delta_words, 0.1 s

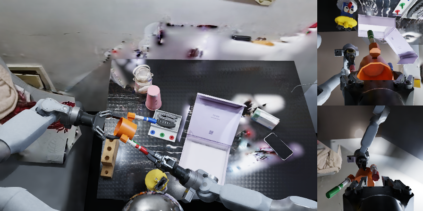R -31 1042 369, -83 -37 41, 37 -92 -8, 36. L -133 1032 467, 96 25 -15, 14 3 99, 84. Camera 1344, 1 87 49, 100 -1 0

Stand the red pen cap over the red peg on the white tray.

R left 1 up 2 away 1 tipaway 1 close 36 L tipaway 0 close 41
